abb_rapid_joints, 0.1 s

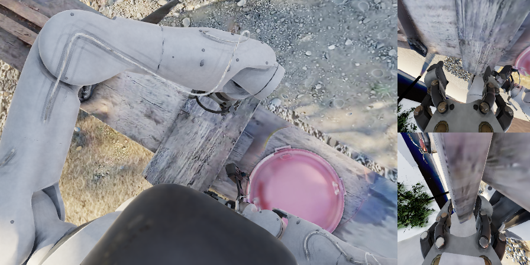R joints -7 -57 -49 -105 53 -15 2, 188 32 39, -11 85 -52, 1 -52 -85, 51. L joints -26 -77 34 -80 -36 57 -73, 409 131 209, -14 28 -95, 1 -96 -28, 85. Camera 190 25 1026, 16 10 -98, 54 -84 0
T_ROB_R: MoveAbsJ [-7.3,-57.0,-49.3,-104.9,53.2,-14.5,1.7], vmax, fine, tool0;
T_ROB_R: g_MoveTo 51.5;
T_ROB_L: MoveAbsJ [-26.1,-76.6,33.8,-80.5,-36.0,56.6,-73.4], vmax, fine, tool0;
T_ROB_L: g_MoveTo 85.3;

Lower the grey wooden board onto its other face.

T_ROB_R: MoveAbsJ [0.8,-56.2,-47.2,-115.4,59.2,-4.3,0.5], vmax, fine, tool0;
T_ROB_R: g_MoveTo 10.3;
T_ROB_L: MoveAbsJ [-39.1,-89.0,47.8,-85.7,-61.5,57.3,-55.0], vmax, fine, tool0;
T_ROB_L: g_MoveTo 84.8;
